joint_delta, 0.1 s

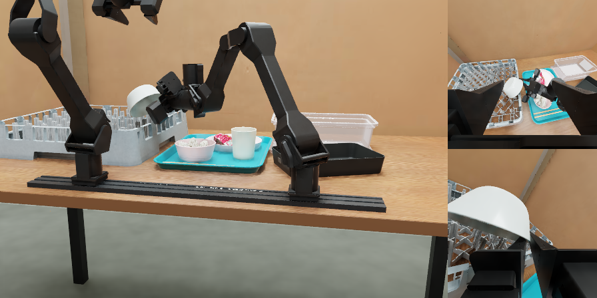R joints 48 124 69 53 -3 -30, 391 206 167, 62 78 -5, 69 -52 49, 3. L joints -10 55 87 -66 -1 0, 243 206 390, 82 -13 -56, -16 -99 -1, 85. Camera -877 -260 319, 95 20 -23, 21 -98 0

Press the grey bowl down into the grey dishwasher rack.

R494485523442456480497 L500500500500500500501
